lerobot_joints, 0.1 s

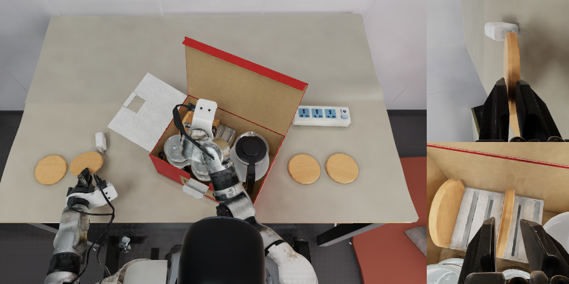R joints -78 25 -15 34 38 57 -78, 387 52 137, 67 -15 -73, -20 -98 2, 21. L joints 28 64 14 -2 19 2 -3, 269 381 59, 90 20 -39, -38 -10 -92, 7. Camera -6 5 876, 43 4 -90, 6 -100 -1
{"right_j1.pos": -78.0, "right_j2.pos": 25.3, "right_j3.pos": -14.6, "right_j4.pos": 34.5, "right_j5.pos": 38.4, "right_j6.pos": 57.0, "right_j7.pos": -78.3, "right_grip.pos": 26, "left_j1.pos": 27.7, "left_j2.pos": 63.5, "left_j3.pos": 13.7, "left_j4.pos": -2.3, "left_j5.pos": 19.4, "left_j6.pos": 1.6, "left_j7.pos": -2.8, "left_grip.pos": 9}

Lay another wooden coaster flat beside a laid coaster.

{"right_j1.pos": -83.5, "right_j2.pos": 26.8, "right_j3.pos": -20.6, "right_j4.pos": 42.5, "right_j5.pos": 37.6, "right_j6.pos": 45.0, "right_j7.pos": -81.6, "right_grip.pos": 25, "left_j1.pos": 28.4, "left_j2.pos": 63.9, "left_j3.pos": 14.0, "left_j4.pos": -2.4, "left_j5.pos": 19.5, "left_j6.pos": 1.9, "left_j7.pos": -2.9, "left_grip.pos": 0}
